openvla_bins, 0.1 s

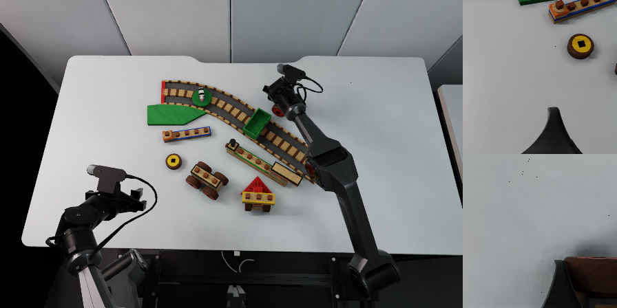R 190 -192 1072, 25 -7 96, 88 44 -20, 51. L -268 95 805, 12 -22 97, 98 17 -8, 53. Camera 954, 0 -37 -93

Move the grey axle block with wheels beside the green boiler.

124 122 116 129 124 124 92 128 128 128 128 128 128 138
